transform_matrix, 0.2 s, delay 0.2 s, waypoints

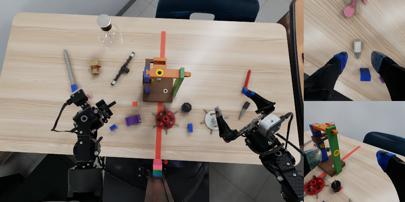R 276 -198 230, 81 59 0, 59 -81 -1, 92. L 236 224 60, 21 17 -96, 62 -78 -1, 39. Camera 143 19 762, 22 1 -98, 6 -100 0
right matrix: 0.007 0.590 0.808 0.276 -0.009 -0.808 0.590 -0.198 1.000 -0.011 0.000 0.230; gripper: 0.092
left matrix: 0.757 0.620 0.208 0.236 0.595 -0.785 0.173 0.224 0.271 -0.007 -0.963 0.060; gripper: 0.039

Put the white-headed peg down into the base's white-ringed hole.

right matrix: 0.012 0.583 0.812 0.277 -0.007 -0.812 0.583 -0.197 1.000 -0.013 -0.006 0.230
left matrix: 0.760 0.613 0.217 0.237 0.587 -0.790 0.176 0.225 0.279 -0.006 -0.960 0.052
